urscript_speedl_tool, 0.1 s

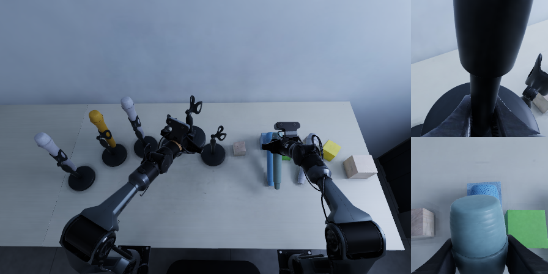R 259 800 409, -9 81 58, 100 9 2, 44. L -78 732 425, 39 52 76, 89 1 -46, 16. Camera 967, -3 87 48, 100 3 0

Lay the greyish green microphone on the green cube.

speedl(in_tool([-0.018, 0.064, 0.038, -0.07, -0.17, 0.05]), a=5) # right
rq_move(255) # right
speedl(in_tool([0.065, -0.005, 0.042, 0.00, 0.04, -0.01]), a=5) # left
rq_move(255) # left
